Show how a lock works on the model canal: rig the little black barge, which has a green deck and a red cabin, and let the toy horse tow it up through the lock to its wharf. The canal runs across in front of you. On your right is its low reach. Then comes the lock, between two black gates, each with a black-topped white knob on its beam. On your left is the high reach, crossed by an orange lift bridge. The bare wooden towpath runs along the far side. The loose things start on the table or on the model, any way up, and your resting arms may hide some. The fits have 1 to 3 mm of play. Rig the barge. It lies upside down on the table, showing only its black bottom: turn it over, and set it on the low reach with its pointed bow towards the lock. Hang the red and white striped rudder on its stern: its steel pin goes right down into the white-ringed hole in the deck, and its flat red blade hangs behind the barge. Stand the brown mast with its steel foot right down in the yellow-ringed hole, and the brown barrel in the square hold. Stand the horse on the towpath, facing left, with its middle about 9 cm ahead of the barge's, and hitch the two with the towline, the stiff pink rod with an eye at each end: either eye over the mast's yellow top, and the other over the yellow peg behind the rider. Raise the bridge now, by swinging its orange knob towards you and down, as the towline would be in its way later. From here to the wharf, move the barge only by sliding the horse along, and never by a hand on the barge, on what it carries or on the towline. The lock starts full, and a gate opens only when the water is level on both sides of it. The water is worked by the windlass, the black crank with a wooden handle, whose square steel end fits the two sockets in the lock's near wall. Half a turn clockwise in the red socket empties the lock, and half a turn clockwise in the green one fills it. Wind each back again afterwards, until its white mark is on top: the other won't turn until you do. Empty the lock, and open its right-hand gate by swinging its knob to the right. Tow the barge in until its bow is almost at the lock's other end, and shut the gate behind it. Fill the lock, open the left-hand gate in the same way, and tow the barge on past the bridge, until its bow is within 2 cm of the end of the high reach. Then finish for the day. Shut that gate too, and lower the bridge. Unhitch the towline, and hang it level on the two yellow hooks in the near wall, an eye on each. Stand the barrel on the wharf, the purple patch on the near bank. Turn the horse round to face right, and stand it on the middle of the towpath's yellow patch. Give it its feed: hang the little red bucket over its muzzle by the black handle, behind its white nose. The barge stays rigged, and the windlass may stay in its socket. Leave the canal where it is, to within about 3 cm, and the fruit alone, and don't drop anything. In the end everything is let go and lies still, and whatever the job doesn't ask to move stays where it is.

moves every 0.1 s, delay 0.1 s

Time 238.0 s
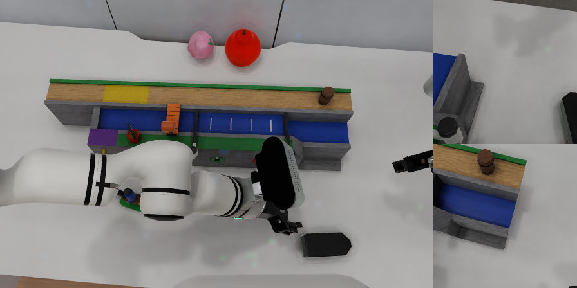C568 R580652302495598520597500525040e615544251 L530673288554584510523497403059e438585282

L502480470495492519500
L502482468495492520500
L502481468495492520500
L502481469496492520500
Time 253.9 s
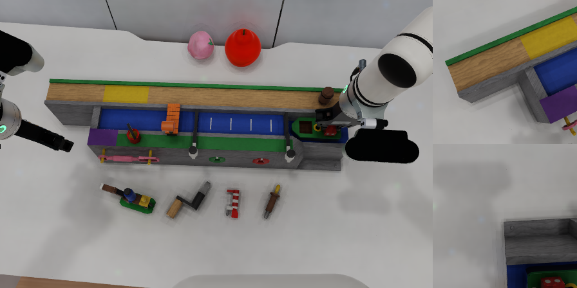C568 R554670328501598519400500506021e587578273 L428653315509598520591500458041e398538264

R500500500
hold
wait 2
R500500499500500500514
R500500500500500500514
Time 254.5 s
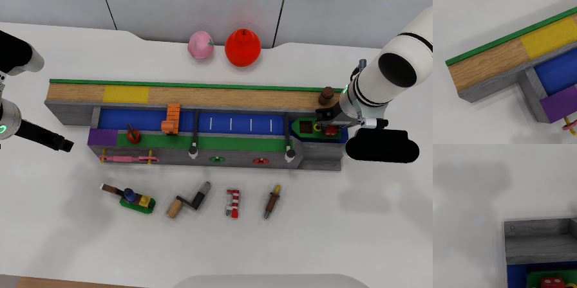C568 R554670328501598519400500506023e586578273 L428653315509598520591500458041e398538264

R500500500500500500510
hold
hold
hold
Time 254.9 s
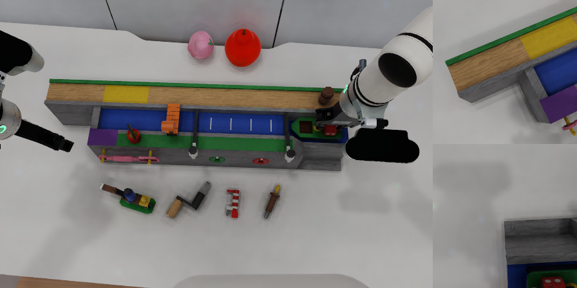C568 R554670328501598519400500506033e587577273 L428653315509598520591500458041e398538264

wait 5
R500490498
R499481496
R500475497
R500475497
R495478488500518503500
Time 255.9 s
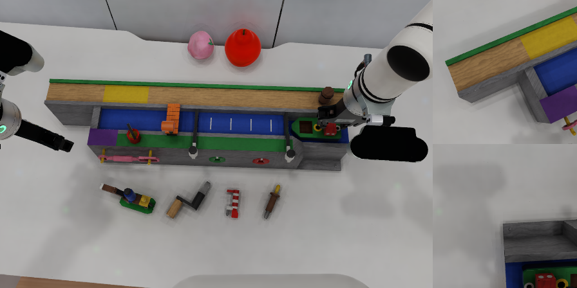C568 R554661326501598519400500506033e589575273 L428653315509598520591500458041e398538264

R489482478499536506500
R483485473499538507500
R482487473498539507500
R478489472498538507500
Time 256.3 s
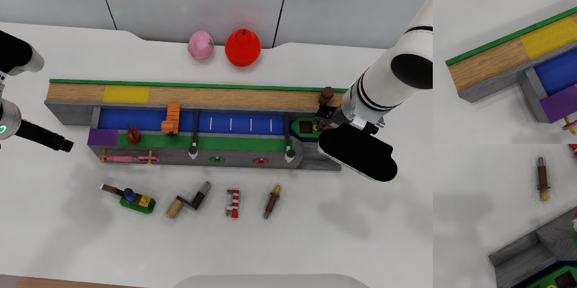C568 R548655316501599516422491562033e589574273 L428653315509598520591500458041e398538264

R475491471498538506500
R472493471498538506500
R471494473499538506500
R470498473498539505495
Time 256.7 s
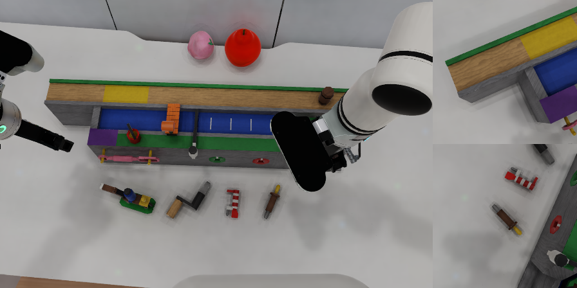C568 R537652305501599514475487596033e584577274 L428653315509598520591500458041e398538264

R468501474498538505495
R467504476498538505495
R468507477498539505500
R469512479498539504500
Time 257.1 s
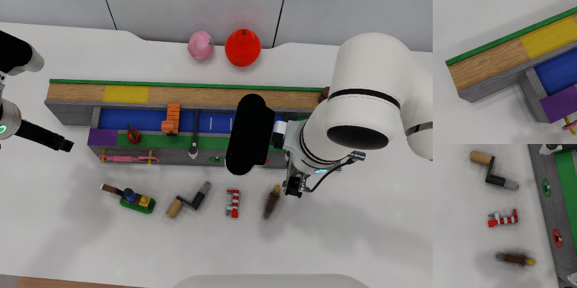C568 R525653295501599511538490592027e574584274 L428653315509598520591500458041e398538264

R470515481498539504500
R472520484498539504500
R474524487497539504500
R478530490497541504500
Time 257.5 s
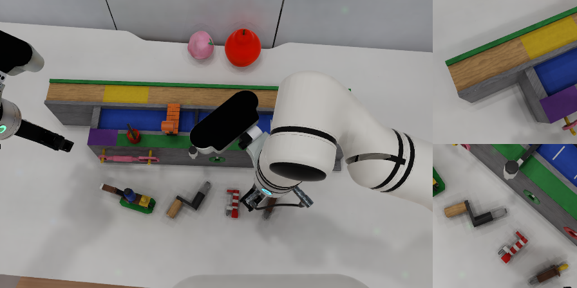C568 R514661290501600508585495553027e563592271 L428653315509598520591500458041e398538264

R480534494497541503500e483512491
R483539497496540503500e485508493
R487541504498540502500
R494526502498523500500
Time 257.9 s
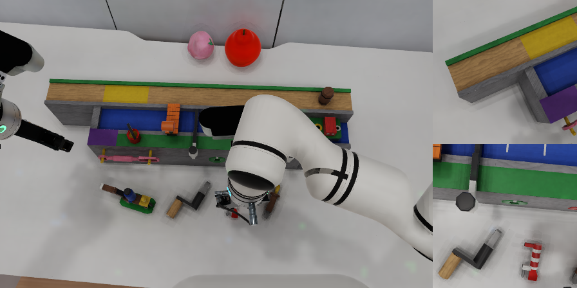C568 R507676291501600506600500492027e556597268 L428653315509598520591500458041e398538264

R498509496498504500500
hold
hold
hold
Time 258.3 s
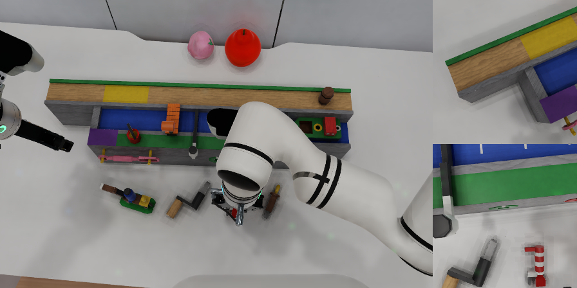C568 R507678290501600504599500489027e554598266 L428653315509598520591500458041e398538264

hold
R500506507
R501512514500501499500
R502515516
R501515516500501499500e491487508
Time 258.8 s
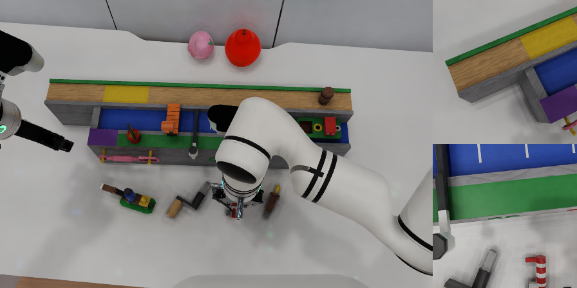C568 R507682295501600504599499488027e553597267 L428653315509598520591500458041e398538264

R500517509e493489507
R503518508
R502517503
R500515499
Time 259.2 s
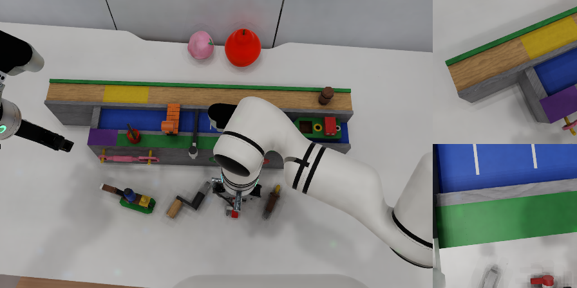C568 R507689297502600504599499488027e551595268 L428653315509598520591500458040e398538264

R500511499
R501508499e496494504
R500504499e498493505
R502500504
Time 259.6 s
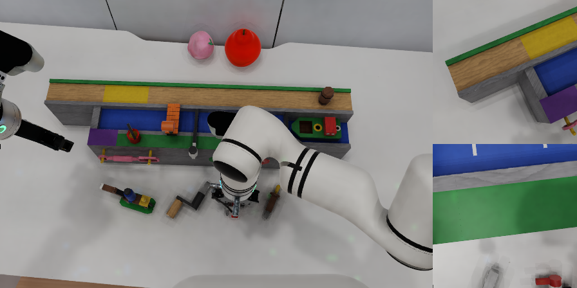C568 R507693296502600503599499488027e550595267 L428653315509598520591500458040e398538264

R502500503
R501500502
hold
hold
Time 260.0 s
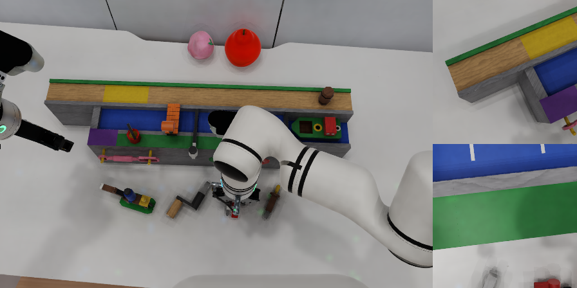C568 R507693297502600503599498488027e550595268 L428653315509598520591500458040e398538264

hold
hold
R500500500500500500473
R500500500500500500473
R500500500500500500486
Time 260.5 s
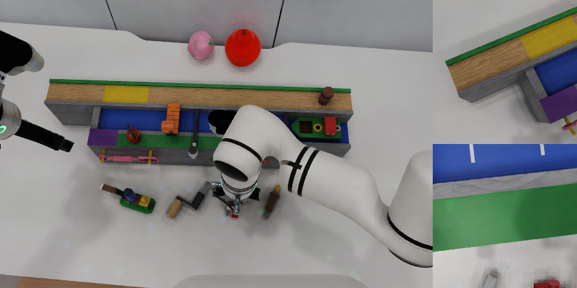C568 R507693297502600504599498488011e550595268 L428653315509598520591500458040e398538264

R500500500500500500489
R500500500500500500489
R500500500500500500489
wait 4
R500487500
R500475500
R504458510506499500490
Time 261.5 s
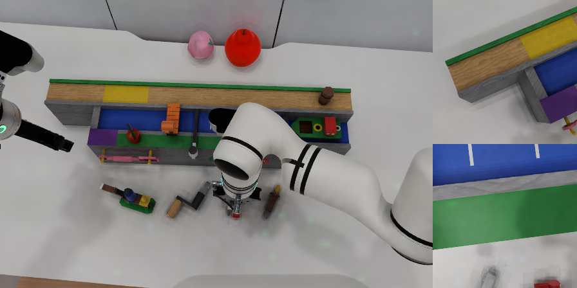C568 R508688297502600503599498487011e552592270 L428653315509598520591500458040e398538264

R510446518512499499490
R516443523516498499490e528475517
R518444524516498499490e527474515
R525446528518497498490
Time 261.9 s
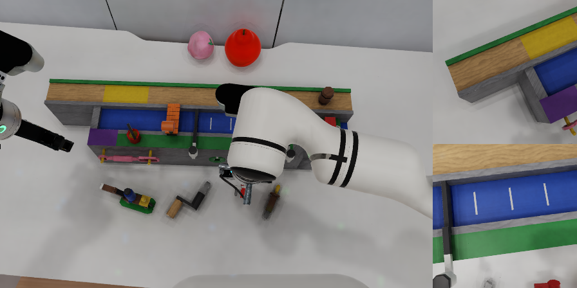C568 R513666305504597523599499488011e562585275 L428653315509598520591500458040e398538264

R528449530520498499490
R535456529522498499490
R541462530523498498490
R546474528524498497490
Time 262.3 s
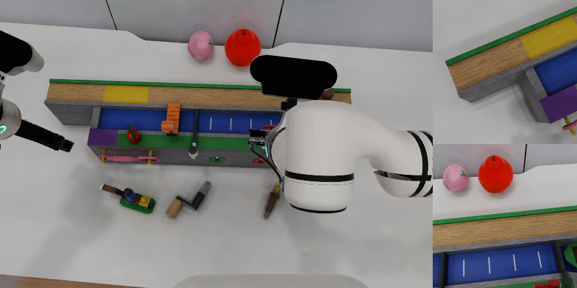C568 R526646318504585553600501490011e575580275 L428653315509598520591500458040e398538264

R548482527525498498490
R549496519524498498490
R549504517524499498490
R545518507522499497490
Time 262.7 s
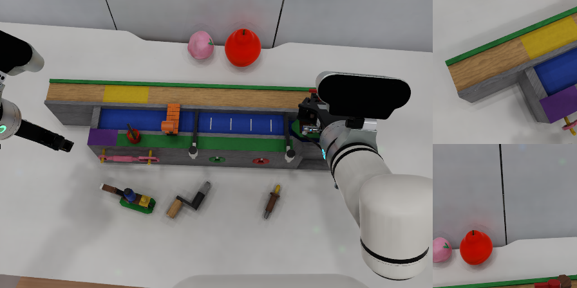C568 R546641330505557582600502493011e591584267 L428653315509598520591500458040e398538264

R541525504523499497490
R534533496521500497490e516549446
R527535492519500496490e505552441
R520536489513501498490
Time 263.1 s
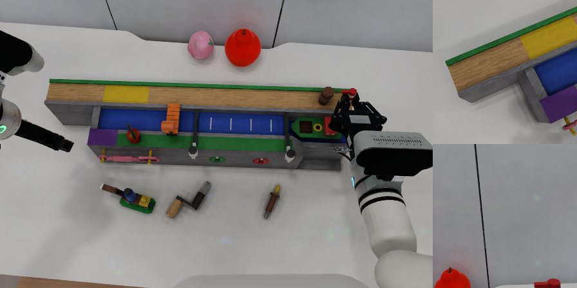C568 R559649331505525597600501495011e598598251 L428653315509598520591500458040e398538264

R512532491508501498490
R504525495504500499490
R501524497e489517480
R500513498e494510486
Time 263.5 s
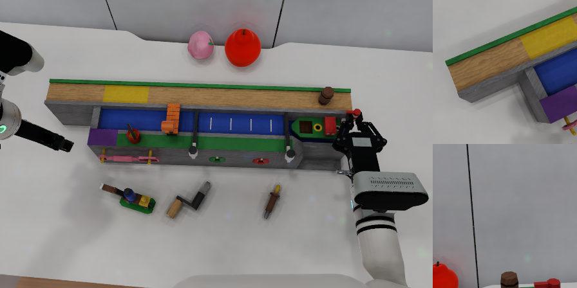C568 R562659329505517598600499495011e595608240 L428653315509598520591500458040e398538264

R501506497
hold
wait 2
R499502500
R500504500
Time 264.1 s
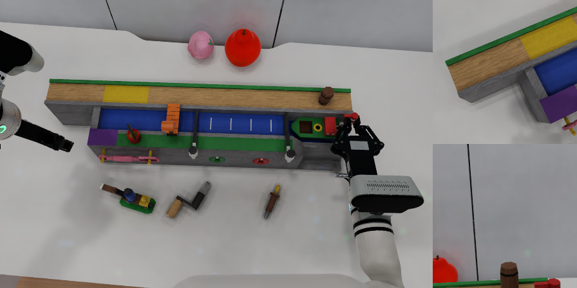C568 R562661329505518598600500495011e594610237 L428653315509598520591500458040e398538264

R500504500e497506487
R499502500e498507484
R501504499
R501504499
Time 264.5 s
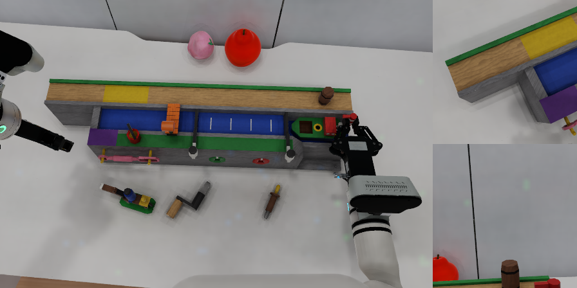C568 R562662329505518598600500495011e593611233 L428653315509598520591500458040e398538264

R500504500e495506488
R500505500e494507484
R501508498
R501508499
